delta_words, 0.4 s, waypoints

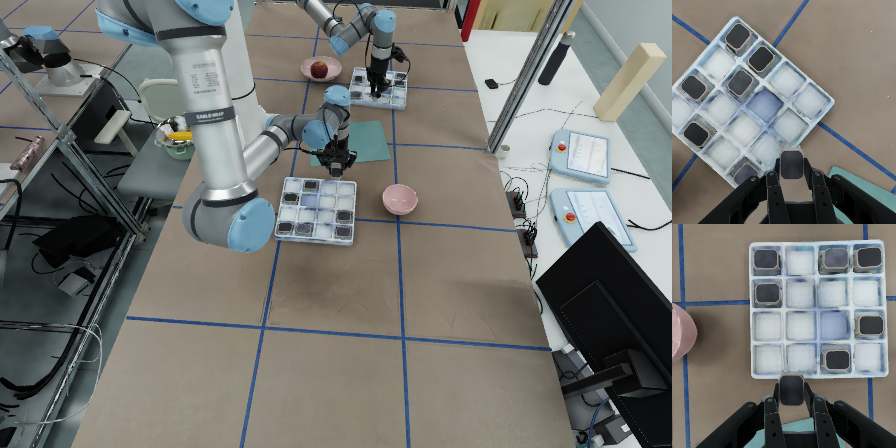R 15 922 879, 0 100 0, -100 0 8, 38. L 188 924 1348, 0 100 0, 53 0 -85, 38. Camera 995, 1 82 57, 100 -2 0

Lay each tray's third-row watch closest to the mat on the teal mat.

R right 40 down 10 away 143 tipaway 0 close 38 L left 87 down 8 near 142 ccw 46 close 38
